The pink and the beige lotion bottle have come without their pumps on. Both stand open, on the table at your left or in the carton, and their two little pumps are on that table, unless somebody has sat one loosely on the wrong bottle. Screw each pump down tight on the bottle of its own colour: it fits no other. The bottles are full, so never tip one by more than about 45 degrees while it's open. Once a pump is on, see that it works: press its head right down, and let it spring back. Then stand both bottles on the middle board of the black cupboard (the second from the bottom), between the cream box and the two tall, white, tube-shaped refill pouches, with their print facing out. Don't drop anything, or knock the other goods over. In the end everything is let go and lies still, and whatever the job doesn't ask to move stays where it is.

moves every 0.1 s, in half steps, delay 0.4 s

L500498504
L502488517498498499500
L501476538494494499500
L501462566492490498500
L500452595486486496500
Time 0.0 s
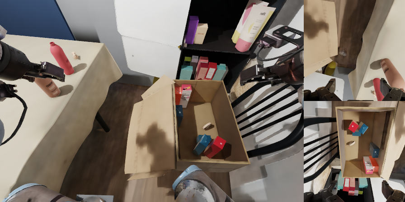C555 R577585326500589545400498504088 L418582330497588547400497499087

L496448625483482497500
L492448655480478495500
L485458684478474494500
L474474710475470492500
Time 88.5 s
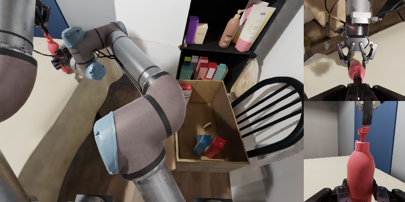C555 R379612400419517557557500582049 L382584401495600496442494419001

L501510498
L501510498
L501510498
L501508498
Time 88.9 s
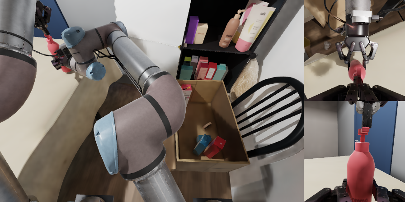C555 R379612400419517557558500582049 L382585401495600496442494419001

L500506500
L500506500
L500506500
L500506500
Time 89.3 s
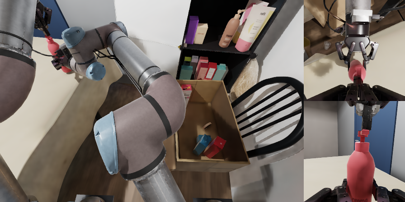C555 R379612400419518557557500582049 L382587401495600496442494419001

L500508500
L501508498
L501508498
L501508498
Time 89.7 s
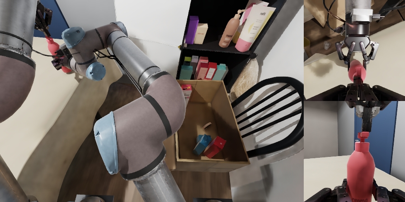C555 R379612400419518557557500582049 L382587401495600496442494419001

L501506498
L501504498
hold
hold
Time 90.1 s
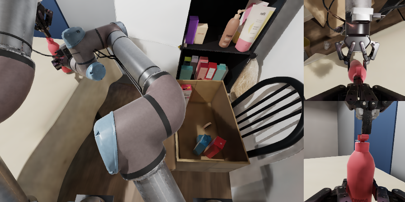C555 R379612400419518557557500582049 L382588401495600496442494419001

hold
L500490500
L500478500
L500466500
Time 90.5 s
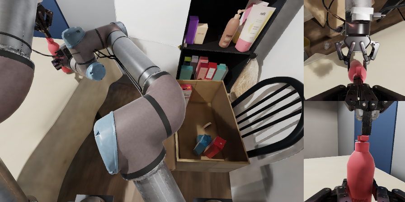C555 R379612400419518557557500582049 L382589401495600497442494419001

L500466500
L500462500500500500540
L500458500500500500540
L500456500500500500540
L500452500500500500540
L500460500500500500536
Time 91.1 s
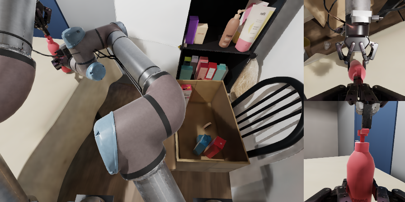C555 R379612400419517557557500582049 L382585400495600496442494419001

L500470500500500500520
L500482500500500500512
L500492500500500500512
hold
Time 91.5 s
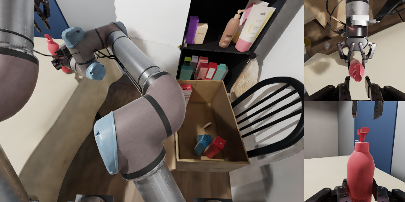C555 R379612400419517557557500582049 L382579400495600496442494419041

hold
hold
hold
R514498504
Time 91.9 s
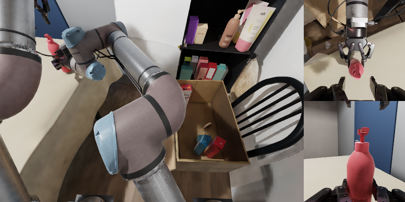C555 R379612400419518557557500582049 L382577400495600497442494419053

R549496511500508500490
R597496517500516500490
R638502521500522500490
R658504516500526500490
R641506509500522500490
R603506503500516500490
R564506501500510500490
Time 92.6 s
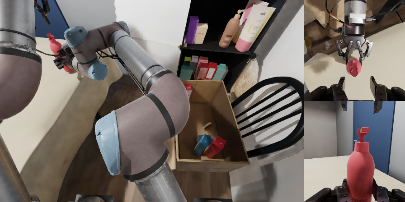C555 R385611401422517560560500580049 L382577400495600497442494419053

R535504500
R519504499
R511504502
R506504501
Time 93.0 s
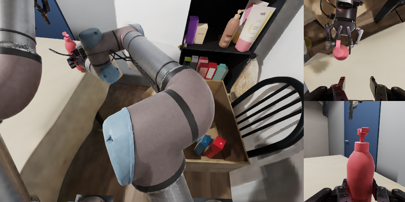C555 R400611402427517566567499575049 L382577400495600497442494419053

R503504502
hold
hold
hold
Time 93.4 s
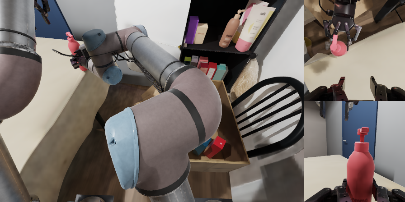C555 R403612402428517567568499574049 L382577400495600497442494419053

hold
R521500515498504499490
R590496553498514499490
R691492605498530499490
R682490598500528500490
R781488633500544500490
R725490600500534500490
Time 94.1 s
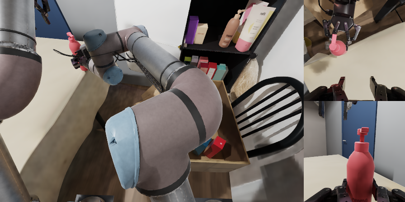C555 R404612403428517567568500573049 L382577401495600497442494419053

R830490622500550500490
R763492590500540500490
R702494563500530500490
R792492567500544500490
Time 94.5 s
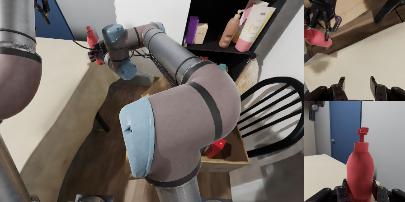C555 R427611415437518576577500564049 L382577401495600497442494419053

R732494548500536500490
R862494551500556500490
R792496532502544501490
R723498520502534501490
